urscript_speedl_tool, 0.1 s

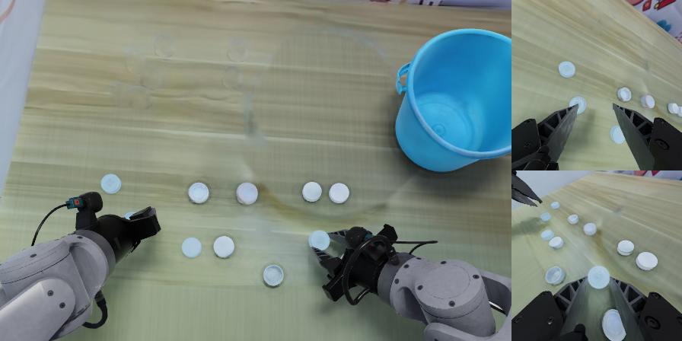R 114 821 119, -52 73 43, 73 13 67, 31. L -181 804 154, 18 85 49, 92 -32 21, 53. Camera 862, 1 96 28, 100 -1 0

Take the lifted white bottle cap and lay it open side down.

speedl(in_tool([0.005, 0.000, 0.005, -0.09, -0.11, 0.03]), a=5) # right
rq_move(255) # right
speedl(in_tool([-0.003, -0.017, 0.007, 0.19, 0.07, 0.10]), a=5) # left
rq_move(76) # left
